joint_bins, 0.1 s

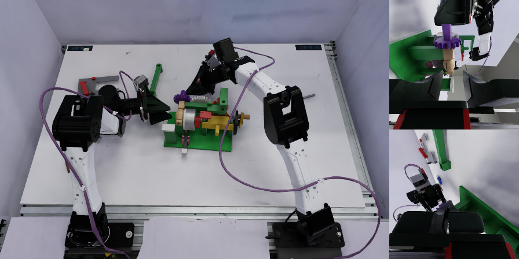R joints 24 144 123 -31 -43 51, 476 51 91, 12 80 -59, -17 -56 -81, 0. L joints -3 129 55 74 79 -89, 378 114 117, 15 -99 0, -1 0 100, 49. Camera -155 3 955, 48 2 -88, 0 -100 -2

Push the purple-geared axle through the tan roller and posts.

128 127 127 129 128 128 0 128 128 128 128 128 128 150
